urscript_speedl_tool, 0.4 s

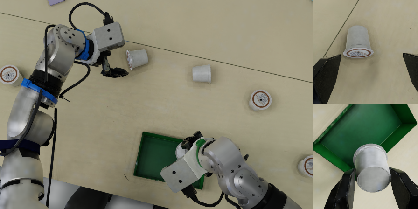R 75 734 75, -21 97 12, -58 -22 78, 40. L -84 765 301, 64 76 9, 24 -9 -97, 72. Camera 846, 0 97 24, 100 0 0

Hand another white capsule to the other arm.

speedl(in_tool([-0.002, -0.007, 0.013, 0.46, -0.18, -0.09]), a=5) # right
rq_move(162) # right
speedl(in_tool([-0.007, -0.011, 0.020, 0.37, -0.38, 0.36]), a=5) # left
rq_move(23) # left
